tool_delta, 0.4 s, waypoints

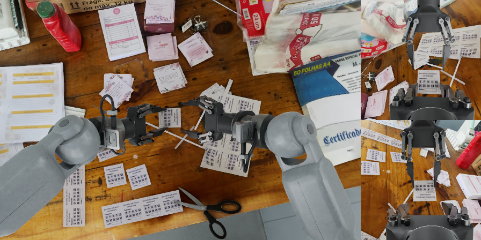R 11 1125 275, -72 64 27, -3 -41 91, 70. L -42 1119 269, 63 70 34, 4 41 -91, 48. Camera 1200, 0 97 23, 100 0 0

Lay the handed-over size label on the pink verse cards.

R511498512499500501487 L500500500500500500490
